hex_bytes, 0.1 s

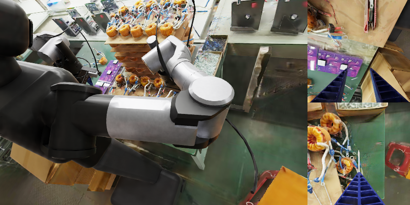R -71 622 410, 8 99 13, 88 -1 -48, 1. L -566 562 520, -7 100 -6, -6 -7 -100, 51. Camera 746, -28 81 52, 94 33 0

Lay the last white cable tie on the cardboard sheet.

6816DD84A7F57A67A2FFF800800800800800800807
